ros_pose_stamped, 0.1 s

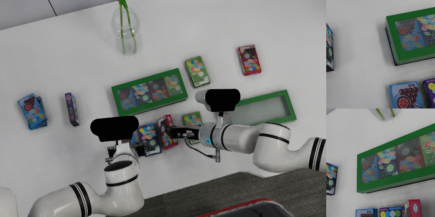R 342 -28 58, 39 47 -79, -2 -86 -52, 15. L 331 95 52, 37 -4 -93, -14 -99 -1, 47. Camera 130 57 1077, 26 -7 -96, -27 -96 0
right_pose: {position: {x: 0.3421, y: -0.0279, z: 0.0582}, orientation: {x: -0.944, y: 0.064, z: -0.190, w: 0.261}}
right_gripper: {position: 0.0148}
left_pose: {position: {x: 0.3305, y: 0.0949, z: 0.0515}, orientation: {x: 0.979, y: -0.071, z: 0.190, w: 0.007}}
left_gripper: {position: 0.0473}

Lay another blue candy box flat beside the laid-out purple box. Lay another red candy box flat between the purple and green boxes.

right_pose: {position: {x: 0.3411, y: -0.0259, z: 0.0483}, orientation: {x: -0.944, y: 0.063, z: -0.188, w: 0.262}}
right_gripper: {position: 0.0082}
left_pose: {position: {x: 0.3330, y: 0.1000, z: 0.0540}, orientation: {x: 0.971, y: -0.152, z: 0.184, w: 0.019}}
left_gripper: {position: 0.0345}
